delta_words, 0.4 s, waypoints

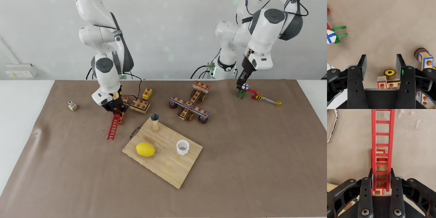R -241 845 586, -3 100 1, -100 -3 7, 32. L 385 677 647, 0 100 0, -63 0 -78, 49. Camera 897, 0 81 59, 100 -1 0

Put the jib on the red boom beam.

R right 7 near 7 cw 2 tipright 2 close 32 L right 0 open 1
